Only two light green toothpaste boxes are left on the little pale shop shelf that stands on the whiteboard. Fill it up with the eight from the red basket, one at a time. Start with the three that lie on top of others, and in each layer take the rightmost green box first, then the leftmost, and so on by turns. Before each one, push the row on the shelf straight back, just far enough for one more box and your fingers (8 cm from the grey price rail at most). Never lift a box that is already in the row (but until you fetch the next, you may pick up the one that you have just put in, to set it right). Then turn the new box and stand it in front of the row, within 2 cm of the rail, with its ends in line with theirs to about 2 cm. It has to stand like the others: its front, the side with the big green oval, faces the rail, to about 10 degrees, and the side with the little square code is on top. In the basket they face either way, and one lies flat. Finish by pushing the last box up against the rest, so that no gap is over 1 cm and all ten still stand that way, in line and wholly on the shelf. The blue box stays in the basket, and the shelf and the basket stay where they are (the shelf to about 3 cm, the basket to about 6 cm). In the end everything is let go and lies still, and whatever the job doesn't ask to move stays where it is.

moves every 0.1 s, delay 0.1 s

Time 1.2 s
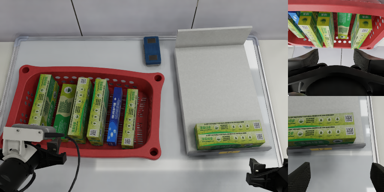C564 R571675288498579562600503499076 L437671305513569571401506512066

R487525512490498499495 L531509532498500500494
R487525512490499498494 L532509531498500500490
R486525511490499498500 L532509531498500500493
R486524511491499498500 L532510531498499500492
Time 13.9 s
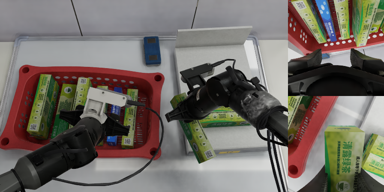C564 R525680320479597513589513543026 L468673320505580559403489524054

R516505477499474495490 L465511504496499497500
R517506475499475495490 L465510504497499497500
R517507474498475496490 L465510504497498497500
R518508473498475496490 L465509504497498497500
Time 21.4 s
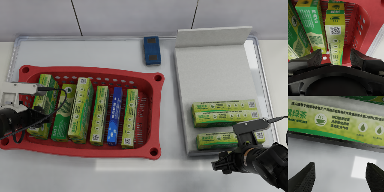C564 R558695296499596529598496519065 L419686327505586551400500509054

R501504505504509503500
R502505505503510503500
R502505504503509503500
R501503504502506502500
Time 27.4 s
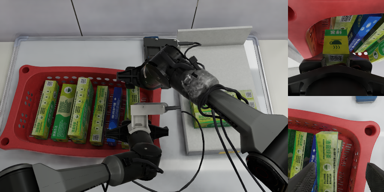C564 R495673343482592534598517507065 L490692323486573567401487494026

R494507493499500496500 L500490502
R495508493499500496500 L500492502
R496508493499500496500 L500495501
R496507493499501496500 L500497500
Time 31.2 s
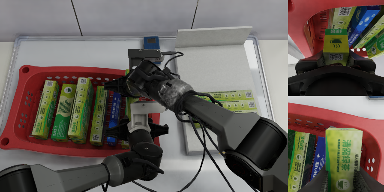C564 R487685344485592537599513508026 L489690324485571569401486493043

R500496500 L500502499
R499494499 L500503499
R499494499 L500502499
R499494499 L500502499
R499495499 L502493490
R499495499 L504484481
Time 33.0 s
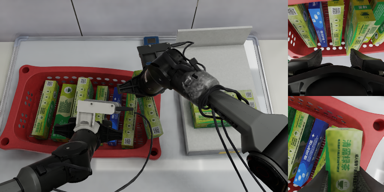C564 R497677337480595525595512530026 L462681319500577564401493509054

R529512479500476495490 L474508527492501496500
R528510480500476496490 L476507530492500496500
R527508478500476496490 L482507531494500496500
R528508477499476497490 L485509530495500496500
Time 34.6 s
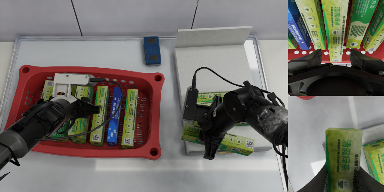C564 R537686307483598502522502597026 L449686333504585552400500508054

R518511499499486498490
R519511501499486497490
R514510500499489498490
R512512499499492498490
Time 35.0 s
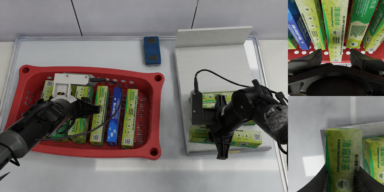C564 R542687308483599502508500600026 L449686333504585552400500508054

R510513498498494498490
R510514499498494498490
R510514500498495498490
R510515500498495498490
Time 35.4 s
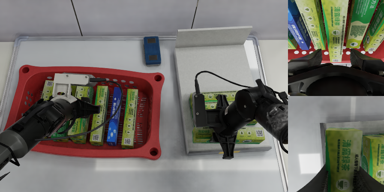C564 R544688309484599502501499600026 L449686333504585552400500508054

R510516500498495498490
R508514499498496498490
R505512498497497498490
R504510497497498498490
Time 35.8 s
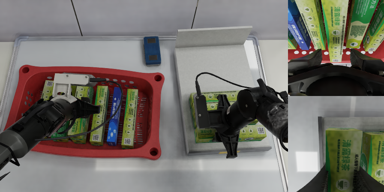C564 R546690310485599502496498600026 L449686333504585552400500508054

R503509497497499498490
R503509497497499499490
R503509497497500499490
R502507497
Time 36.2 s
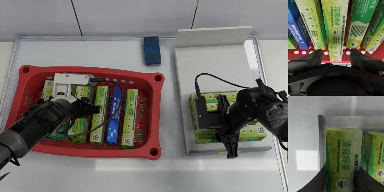C564 R546691309485599501495498600026 L449686333504585552400500508054

R502504498
R501502499
hold
hold
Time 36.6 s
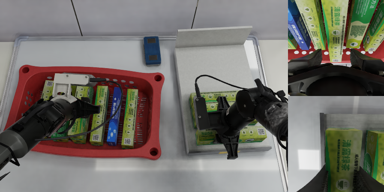C564 R547692309486599499495500600026 L449686333504585552400500508054

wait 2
R502509501
R505517502500499501490
R504521502
R501519501
R498512501
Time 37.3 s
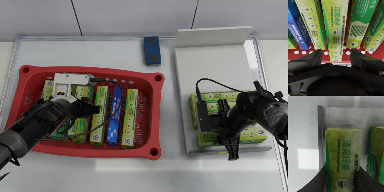C564 R549698309486599499494500600026 L449686333504585552400500508054

R498507501
R498503501500501501525
R498503500500501501525
R498503500500501501518
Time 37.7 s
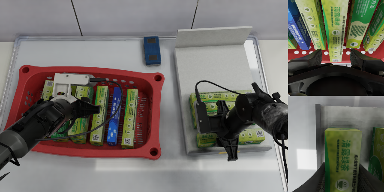C564 R549700310486599499493500600040 L449686333504585552400500508054

R498502499
R498502498
R498501498
R499501498
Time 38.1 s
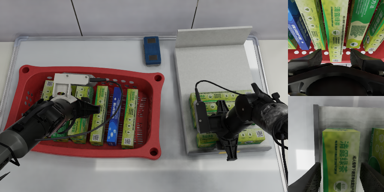C564 R548700310486599500494499600050 L449686333504585552400500508054

R499489498
R500477498
R500467498500503500500
R501460498501505500500
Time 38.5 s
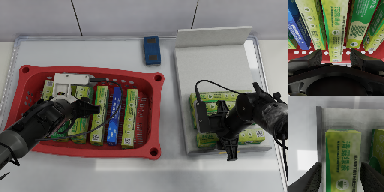C564 R548698309485599499494500600050 L449686333504585552400500508054

R503468496503513500500
R504478493504519500500
R505486492504523500500
R506491490504525500500
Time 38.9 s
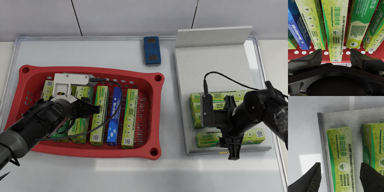C564 R548689308484599503509498600050 L449686333504585552400500508054

R506494492505525500500
R506494494506525501500
R506495494506525501506
R506496494506525502506
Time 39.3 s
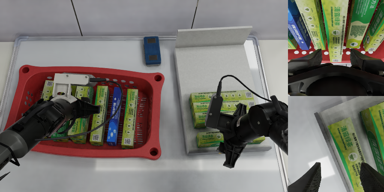C564 R550688304486599510536496593051 L449686333504585552400500508054

R506496494505525502505
R507497494505526502500
R507496493505526502500
R507497493506526502500
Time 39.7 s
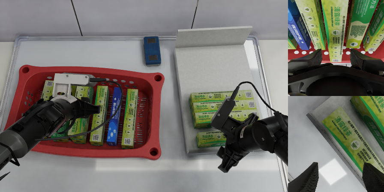C564 R552688301489598516561494579056 L449686333504585552400500508054

R507497493506525503506
R508498494506525503506
R508500496505525504506
R508502498505525504500
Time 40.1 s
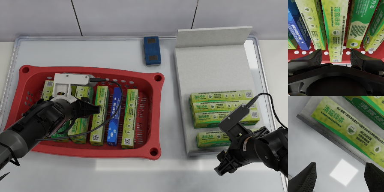C564 R554689297492597522581493559062 L449686333504585552400500508054

R507506501505525504500
R506509503506525504500
R505511506506523505500
R505510508506520504500
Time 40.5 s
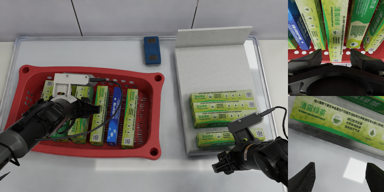C564 R556693296496596527594494533064 L449686333504585552400500508054

R503509509505516504500
R502506508503510502500
R502506507502508502500
R502506506502507501500
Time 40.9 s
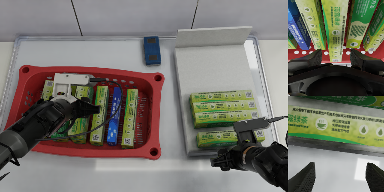C564 R557696298497595531599497516064 L449686333504585552400500508054

R503507506503507501500
R503507507503508501500
R502506507502507502500
R501504506502505501500
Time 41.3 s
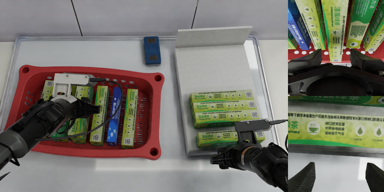C564 R558698299499595532600499508064 L449686333504585552400500508054

R501501504502502501500
R501500503
R501499503
R500498503
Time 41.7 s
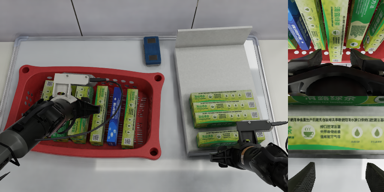C564 R558699300499594533600500505064 L449686333504585552400500508054

R500499502
R500499502
R500499502
hold
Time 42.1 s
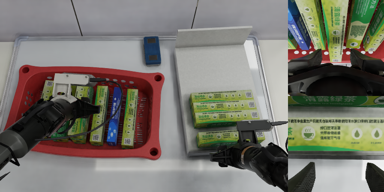C564 R558699300498594533600500505064 L449686333504585552400500508054

hold
hold
R501501509 L500509499
R501502518 L500519499
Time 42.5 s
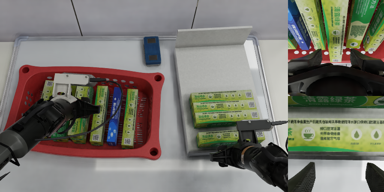C564 R558699300499594533600500505064 L449686333505585552400500508054

R500501528 L500528499
R497499533 L498534497
R496498535 L498530497
R495497536 L498525497
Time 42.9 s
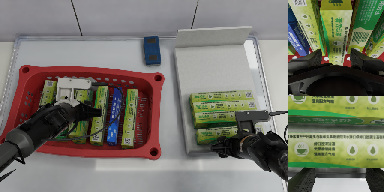C564 R559700308500595533600498506064 L450693334505585553400500508054

R495497533 L499517497
R495497530 L499512497
R496496522 L499508497500500500460
R496495515503501501500 L498506496499500501460
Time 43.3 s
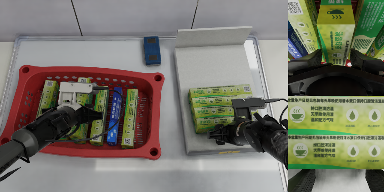C564 R559701316500595531600498506064 L450697334505584553400501508047

R496495510503501501500 L498505496499501501470
R496495509503502502500 L498505495499501501483
R496495508503501502500 L498505495499501501485
R496495508503501502500 L498505495499500501485
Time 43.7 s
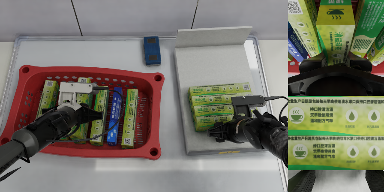C564 R559701317500595531600498506064 L450698334505584554400501508026

R496495508 L498504496499500501485
R497496507 L498494496
R497497505 L497485496
R501495494 L507477495498504502490
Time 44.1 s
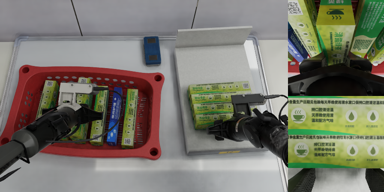C564 R558700318500594533600499505064 L450698334505584554400501509026

R505493483499500500500 L519470495499507501490
R517493476497500500500 L534469496501512500490
R528496470494500499500 L543469496502515499490
R537502464491499498500 L546472495502516499490
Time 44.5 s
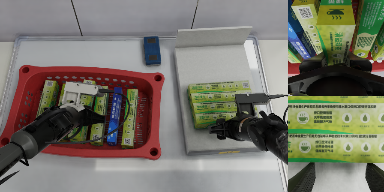C564 R560696318498593537600501504064 L454694330506587549402497518026

R538505461490499498500 L547474494502516499490
R537505461490498498500 L547475493502517499490
R535504460490498498500 L548477493502517499490
R534504460490498499500 L548479493501516499490
